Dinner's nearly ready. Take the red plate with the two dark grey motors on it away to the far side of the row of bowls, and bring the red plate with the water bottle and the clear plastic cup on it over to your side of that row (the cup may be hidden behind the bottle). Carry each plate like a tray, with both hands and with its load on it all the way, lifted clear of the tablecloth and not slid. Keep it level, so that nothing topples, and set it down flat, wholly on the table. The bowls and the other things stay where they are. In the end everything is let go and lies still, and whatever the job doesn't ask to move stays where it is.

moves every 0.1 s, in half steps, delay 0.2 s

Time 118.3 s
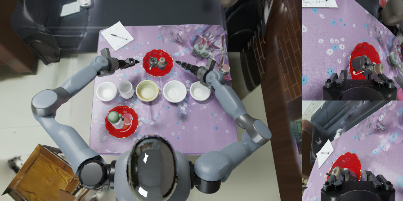C571 R537808418441553561572569510042e615750289 L473805414559570540573432511041e384715313

hold
hold
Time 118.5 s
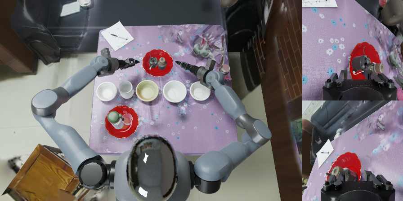C571 R536808418441553561572569510042e615750290 L473805414559570540573432511041e384715313

hold
hold
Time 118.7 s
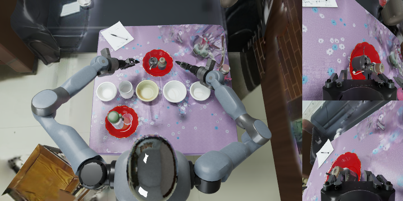C571 R536808418441553561572569510042e615750290 L473805414559570540573432511041e384715313

hold
hold
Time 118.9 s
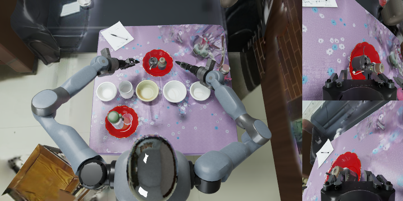C571 R536808418441553561572568510042e615750290 L474805414559570540573432511041e384715313

hold
hold
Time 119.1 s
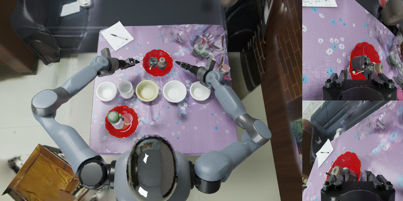C571 R536808418441553561572568510042e615750290 L474805414559570540573432511041e384715313

hold
hold
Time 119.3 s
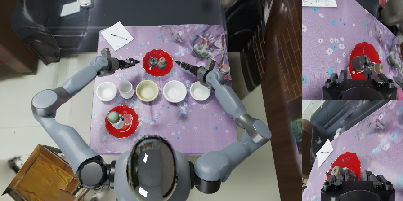C571 R536808418441553561572568510042e615750290 L474805414559570540573432511041e384715313

hold
hold
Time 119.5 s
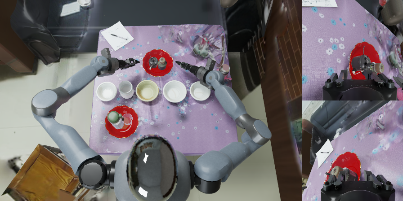C571 R536808418441553561572568510042e615750290 L474805414559570540573432511041e384715313

done
